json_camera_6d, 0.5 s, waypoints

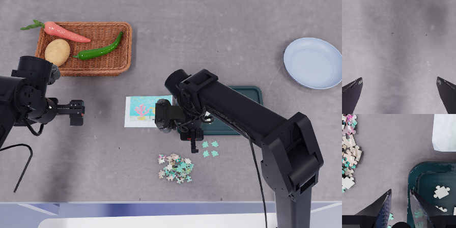R 53 56 872, -5 48 87, -1 -88 48, 22. L -285 11 769, -2 19 98, 100 -1 2, 87. Camera 848, 1 -41 -91
{"right": {"position": [0.053, 0.056, 0.872], "rotation": [-0.998, -0.015, -0.054, -0.013, -0.876, 0.483], "gripper": 0.022}, "left": {"position": [-0.285, 0.011, 0.769], "rotation": [-0.011, -0.982, 0.188, 1.000, -0.007, 0.021], "gripper": 0.087}}

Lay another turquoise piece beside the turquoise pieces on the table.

{"right": {"position": [0.043, 0.129, 0.831], "rotation": [-0.990, -0.016, -0.141, -0.061, -0.851, 0.522], "gripper": 0.022}, "left": {"position": [-0.285, 0.011, 0.769], "rotation": [-0.011, -0.982, 0.188, 1.000, -0.007, 0.022], "gripper": 0.088}}
